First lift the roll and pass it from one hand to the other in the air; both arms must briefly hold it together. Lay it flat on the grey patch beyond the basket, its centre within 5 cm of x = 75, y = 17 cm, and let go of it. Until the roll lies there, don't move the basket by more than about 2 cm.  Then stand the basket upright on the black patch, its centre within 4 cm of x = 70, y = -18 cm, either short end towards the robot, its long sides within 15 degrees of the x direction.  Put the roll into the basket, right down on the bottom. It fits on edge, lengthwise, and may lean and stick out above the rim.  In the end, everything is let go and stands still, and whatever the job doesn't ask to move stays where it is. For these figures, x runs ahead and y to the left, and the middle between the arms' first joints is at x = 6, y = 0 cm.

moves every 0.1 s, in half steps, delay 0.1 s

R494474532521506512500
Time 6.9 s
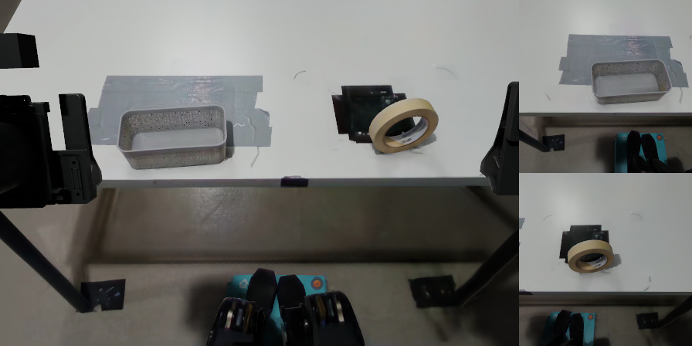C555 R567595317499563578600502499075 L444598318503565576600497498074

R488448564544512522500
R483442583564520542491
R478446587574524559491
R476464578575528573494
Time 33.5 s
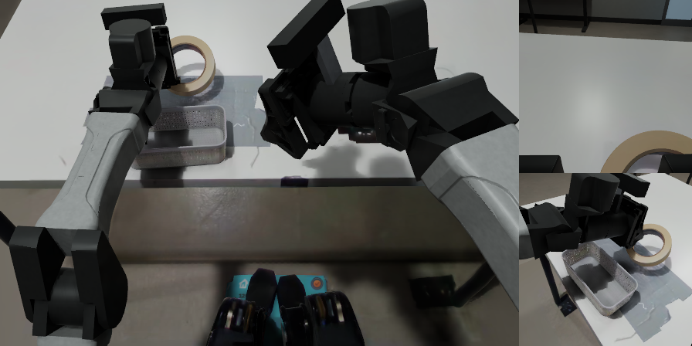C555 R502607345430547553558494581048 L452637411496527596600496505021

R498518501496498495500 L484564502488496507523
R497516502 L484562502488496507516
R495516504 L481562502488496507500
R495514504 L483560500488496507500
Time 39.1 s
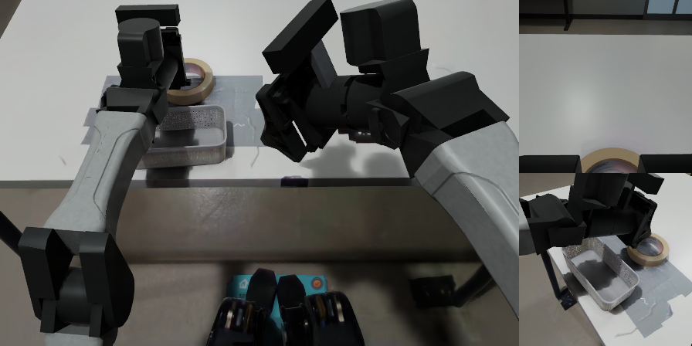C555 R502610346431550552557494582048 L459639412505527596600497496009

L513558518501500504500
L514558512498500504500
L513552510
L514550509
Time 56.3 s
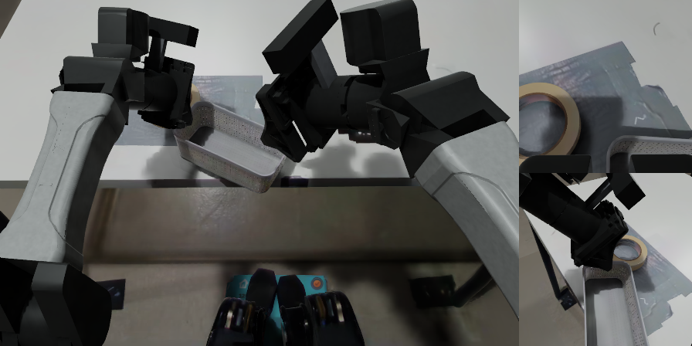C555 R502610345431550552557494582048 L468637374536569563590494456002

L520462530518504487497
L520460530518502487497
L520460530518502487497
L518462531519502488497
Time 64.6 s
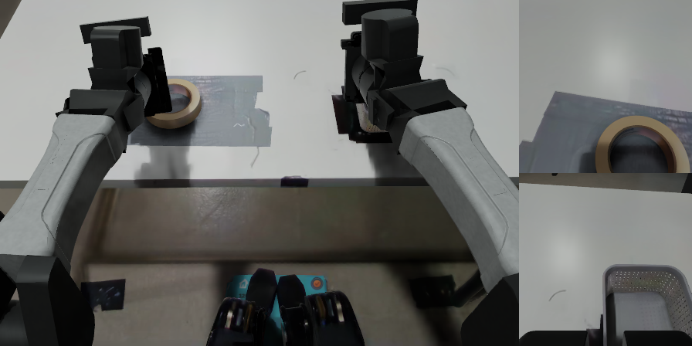C555 R539627386502542591600495500002 L447637387485550585599500517053

R508522501494502499499 L501486502
R506502498 L501486502
R502488499 L501488502
R499488498 L500490500
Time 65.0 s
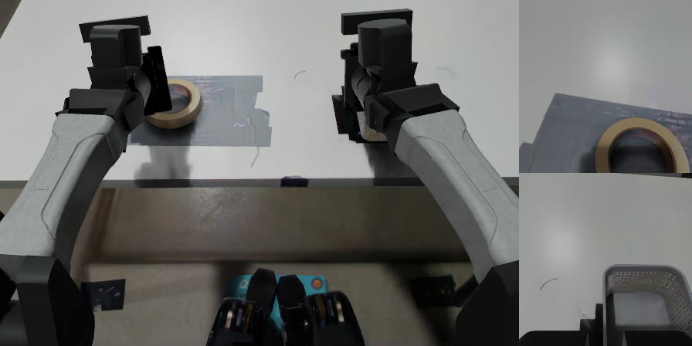C555 R541633387504546589600494499002 L447636387485549586599500517053

R497488500 L502494499
R497488500
R497488500 L500496497
R497488500 L500496497
R497490500 L500496497
R497490500 L500496497
R497490500
R497490500
R497490500
R497490500
R497490500
R499490498
R499490498
R500492500
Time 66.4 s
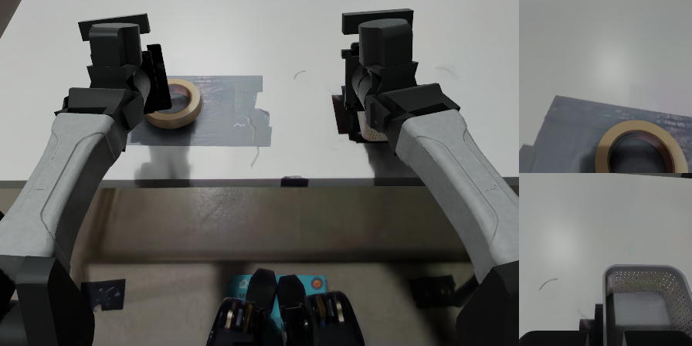C555 R541633387504546589600494499002 L447635387485549586599500517053

R500496500
hold
R498504501 L502504499
R500504500 L500506500
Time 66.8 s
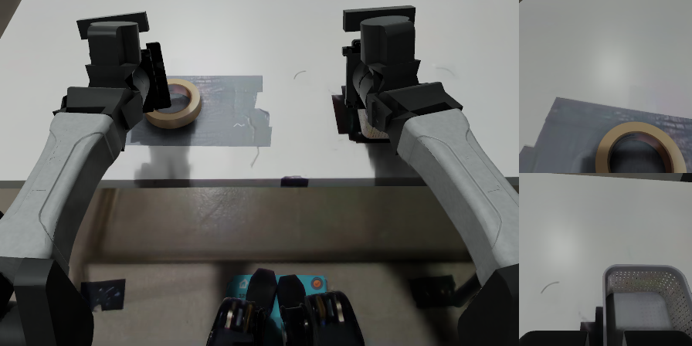C555 R541631387503545589600494499002 L447634387485548586599500517053

R500504500 L500506500
R501516502496504498507 L500516513
R501528502496506498500 L498524524500500500500
R500544503493508498500 L494548545
R501560504489508496500 L489574566
R498568504488506497500 L486596568
R496574505486504495500 L484602559491500502500
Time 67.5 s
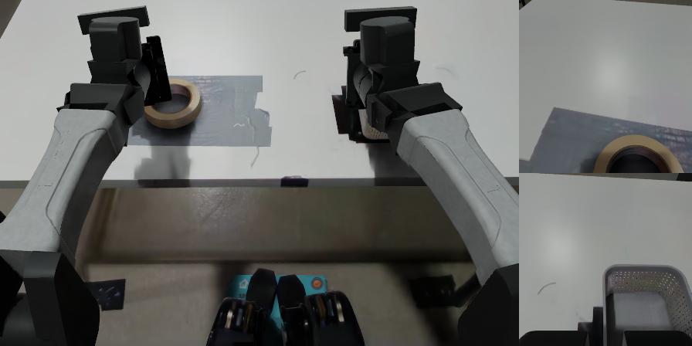C555 R541631387505545589600494497002 L446635393485545588598499518053

R495576506486502495500 L489584546493500500500
R496576505486502495500 L493556540
R495568504486502495500 L496546531
R495562504489502496500 L496546528
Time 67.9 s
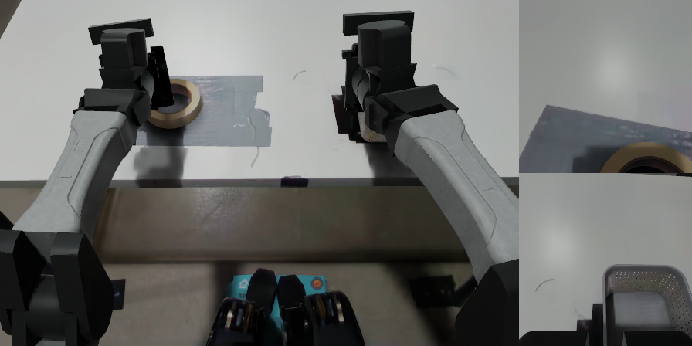C555 R541634387506546588600494496002 L445644400484546587598499519053

R495558504489502496500 L496552521494502502495
R495556504489502496500 L495558516491502502495
R495556504489502496500 L497558510490502503494
R497556502489502496500 L496552508491502502500
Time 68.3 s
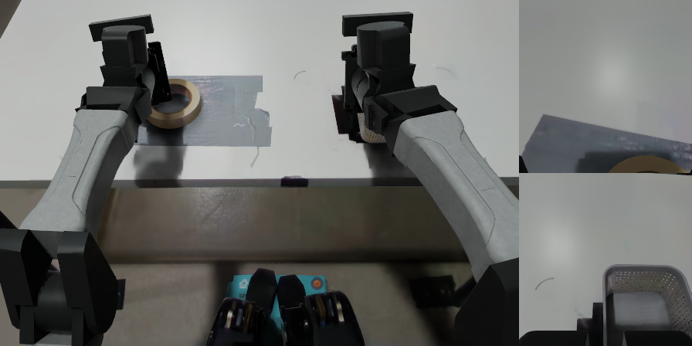C555 R541635387506547588600494496002 L445644402484545588598499519046

R497550502490502497500 L495548504491502502500
R498530501493502498500 L495546504491502502500
R502508499497502500540 L495546504491502502495
R503500498500500500540 L495546504491502502495
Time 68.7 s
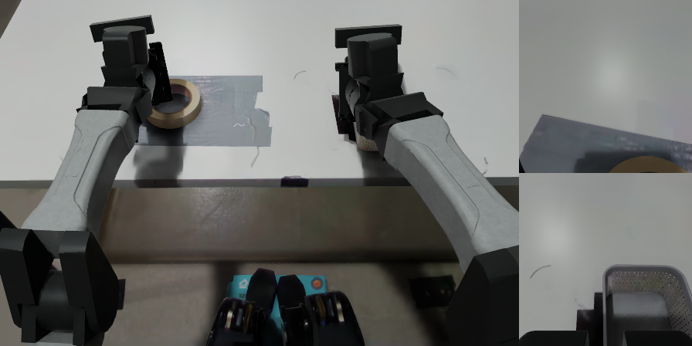C555 R540641388508550586600492496012 L444645402484545588598499519044

R500500497500500500534 L497544502491502502494
R500500497498500501513 L498532501493502500494
L499518498496502501494
L497502500498500501494
